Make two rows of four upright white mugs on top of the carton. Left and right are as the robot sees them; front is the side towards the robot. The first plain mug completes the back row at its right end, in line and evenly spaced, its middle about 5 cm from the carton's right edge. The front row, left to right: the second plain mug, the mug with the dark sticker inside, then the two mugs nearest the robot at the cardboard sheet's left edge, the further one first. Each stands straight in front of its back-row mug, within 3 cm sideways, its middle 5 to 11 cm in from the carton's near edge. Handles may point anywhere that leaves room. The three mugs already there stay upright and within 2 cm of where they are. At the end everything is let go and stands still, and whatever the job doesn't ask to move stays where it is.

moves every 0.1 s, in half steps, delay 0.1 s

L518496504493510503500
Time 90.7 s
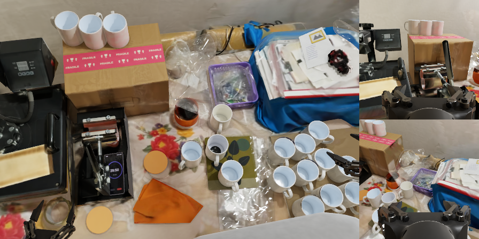C565 R600681319455559567584502554090e625646180 L413716283506523597600503493089e446673140

L536492506487520503500
L545484510484528507500
L549484508482530508500e413472504
L551482509481532510500e406472511
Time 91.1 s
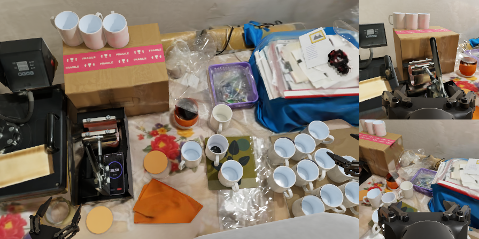C565 R600681319455559567584502554090e625646180 L421714284521535591597504476089e434670140

L552484507481534512500
L549484508483534513500
L549484508483532513500
L551484511483532513500
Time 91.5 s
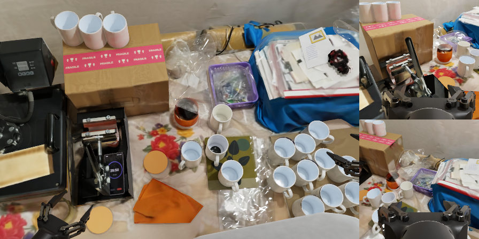C565 R600681319455559567584502554090e625646180 L430712285538551577588507453089e414665146

L553484511485534515500
L558486514485534515500
L562488515485532515500
L570496517487530514500e385444606
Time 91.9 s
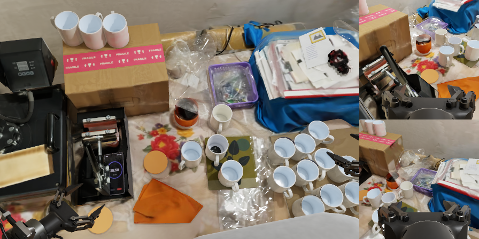C565 R600681319455559567584502554090e625646180 L441709287548564560574508433089e393659161

L571504521487526512500e386424623
L554510514490520510500
L547514518492514507500
L554520524491510502500
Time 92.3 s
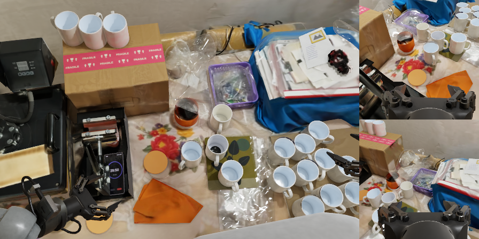C565 R600681319455559567584502554090e625646180 L453710292552571548563507423089e375642187

L551526527494508501500e445302689
L543534528493504503500
L544544526493502503500
L551540531496502499500e518464637
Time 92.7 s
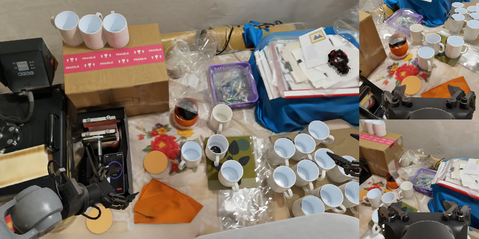C565 R600681319455559567584502554090e625646180 L464715299554572544561504421089e369616219

L547536530497500497500
L546534534
L547536537
L549538539
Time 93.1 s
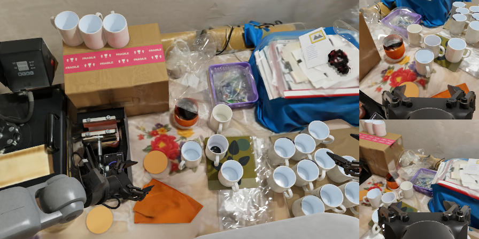C565 R600681319455559567584502554090e625646180 L474722305554572543561502421089e373613242

L533526527
L531526529
L541532537
L548536541
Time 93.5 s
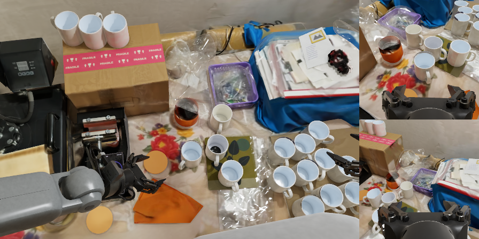C565 R600681319455559567584502554090e625646180 L482728312554572543561502421089e379616258

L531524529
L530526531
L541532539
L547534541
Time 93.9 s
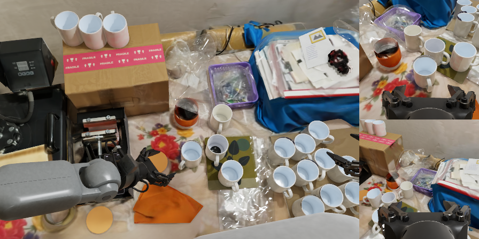C565 R600681319455559567584502554090e625646180 L490734318555572543560502420089e386620269

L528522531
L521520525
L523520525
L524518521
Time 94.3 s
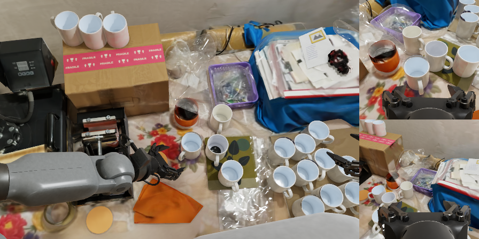C565 R600681319455559567584502554090e625646180 L496739323555572543560502420089e392625276

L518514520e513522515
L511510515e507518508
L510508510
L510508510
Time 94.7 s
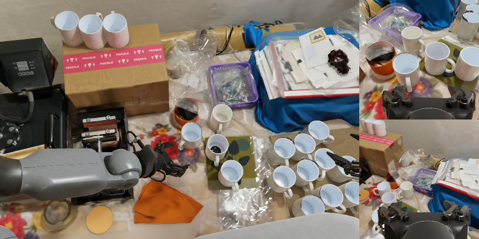C565 R600681319455559567584502554090e625646180 L499741326555572543561502420089e395628279

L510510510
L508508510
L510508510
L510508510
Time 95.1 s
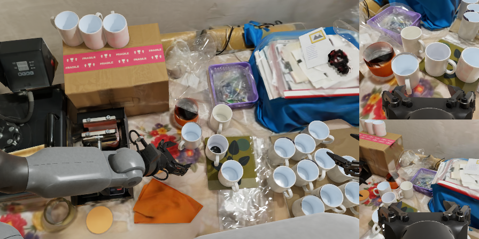C565 R600681319455559567584502554090e625646180 L501743328554572543560502420089e397630281

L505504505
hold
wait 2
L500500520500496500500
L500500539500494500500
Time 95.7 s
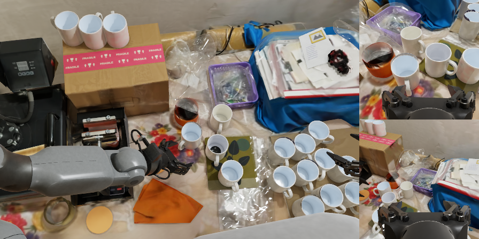C565 R600681319455559567584502554090e625646180 L502743329554572543561501421089e399630282

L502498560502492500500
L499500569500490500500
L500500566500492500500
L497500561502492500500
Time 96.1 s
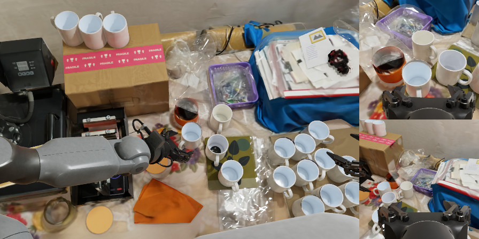C565 R600681319455559567584502554090e625646180 L502743342551572547566502425089e402632285

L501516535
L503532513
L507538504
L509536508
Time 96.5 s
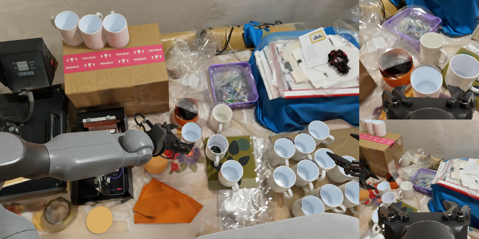C565 R600681319455559567584502554090e625646180 L503748346550572548568502426089e406635287

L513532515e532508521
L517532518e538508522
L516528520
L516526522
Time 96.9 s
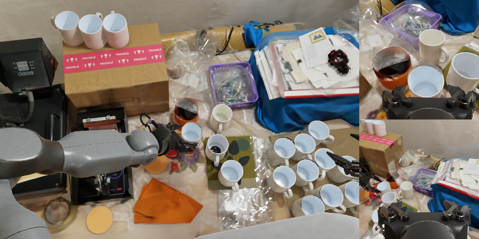C565 R600681319455559567584502554090e625646180 L507753350550572548568502426089e411638290

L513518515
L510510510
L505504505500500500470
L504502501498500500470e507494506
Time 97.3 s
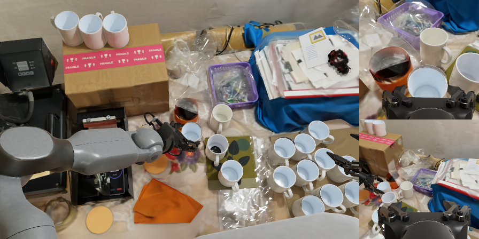C565 R600681319455559567584502554090e625646180 L509756352550572548568502426081e414640292

L502500500498500500479
L500500500500502500484
L500500498500502500484
L500500500500500500484
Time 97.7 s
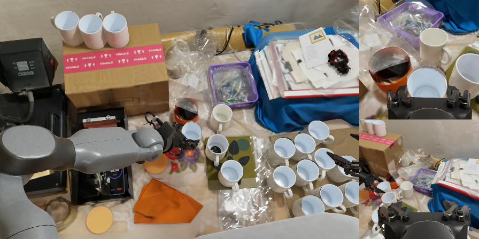C565 R600681319455559567584502554090e625646180 L509756352551572548568502426077e415639292

L498492500
L498482500
L500466502
L501454504
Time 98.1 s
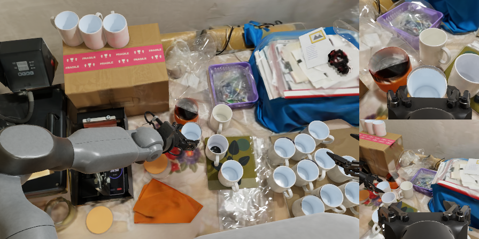C565 R600681319455559567584502554090e625646180 L508754351550573547568501426077e414637292

L505454505
L505462503
L503478503
L501488504
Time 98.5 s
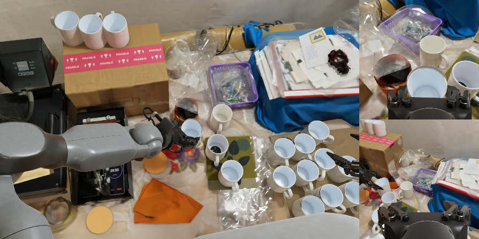C565 R600681319455559567584502554090e625646180 L508747352550572547568501426077e413634292

L502494502
L502494502
L501494504
L501494504
L501494504
L502496502
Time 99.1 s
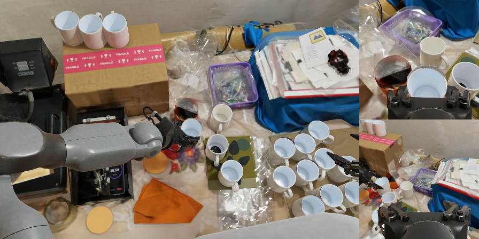C565 R600681319455559567584502554090e625646180 L508747352550572548568502426077e412633291

hold
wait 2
L489486496
L477474493
L452456488
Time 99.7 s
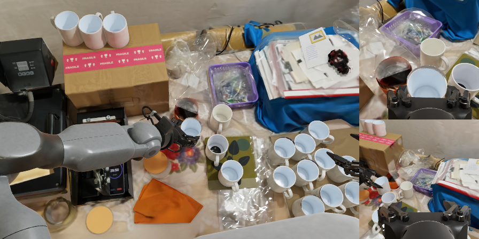C565 R600681319455559567584502554090e625646180 L506744352550572548568502427077e409630289

L435444480
L421434479502494502490
L419430479502488500490
L421428479500484500490
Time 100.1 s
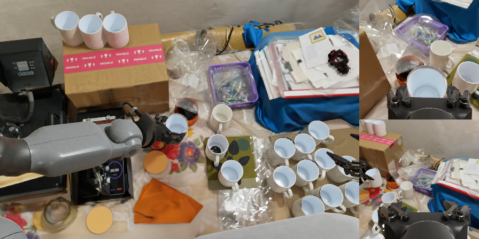C565 R600681319455559567584502554090e625646180 L491730349548571551571502430077e397620280

L420428483502482502490
L422424490502480500490
L422424492502478500490e445474423
L422422500504476501490e451480424
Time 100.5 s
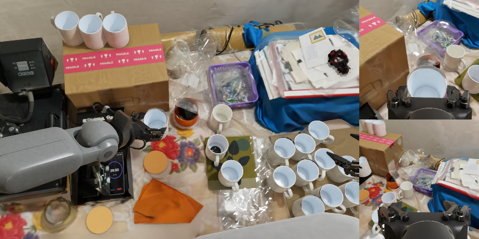C565 R600681319455559567584502554090e625646180 L474715347538571559581504442077e385612265

L427420505504476499490
L428418513504474501490
L424418521504472501490
L426420529504472501490
